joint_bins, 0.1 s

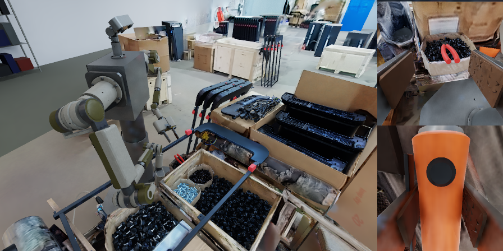R joints -69 74 -96 -156 -96 61, 158 -183 26, -7 -25 -97, -43 88 -20, 36. L joints 85 33 -115 82 34 -110, 211 131 198, 59 -67 -46, -74 -67 3, 60. Camera 417 -862 1002, -8 82 -56, 100 10 0

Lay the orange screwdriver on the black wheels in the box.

131 125 118 135 122 133 0 128 128 128 128 128 128 176
